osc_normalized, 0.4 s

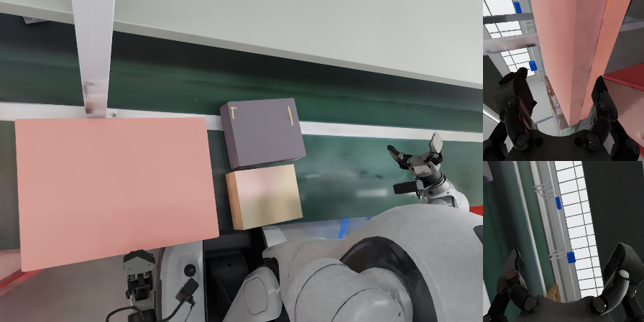R 312 -253 270, 79 61 9, 4 -19 98, 120. L 51 467 92, 92 5 -38, -38 -2 -92, 83. Camera 149 546 873, 15 -41 -90, -6 -91 41

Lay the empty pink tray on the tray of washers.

[0.000, 0.000, 0.000, 0.000, 0.000, 0.000, -1.00, -0.090, -0.002, 0.020, -0.001, -0.003, 0.000, -0.40]
